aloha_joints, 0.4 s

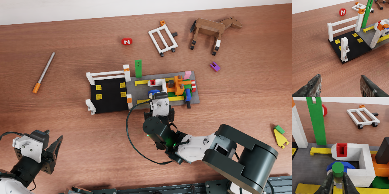R joints 53 107 34 44 46 22, 328 -6 86, 93 6 -35, 7 -100 2, 9. L joints 66 61 44 -79 64 97, 190 308 218, 80 -40 -45, -44 -90 1, 40. Camera 49 61 910, 33 -4 -94, -8 -100 1
[1.160, 1.060, 0.771, -1.387, 1.109, 1.690, 0.41, 0.925, 1.872, 0.585, 0.767, 0.800, 0.378, 0.09]

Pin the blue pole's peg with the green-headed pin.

[1.160, 1.060, 0.771, -1.387, 1.109, 1.690, 0.41, 0.931, 1.854, 0.594, 0.730, 0.812, 0.387, 0.00]
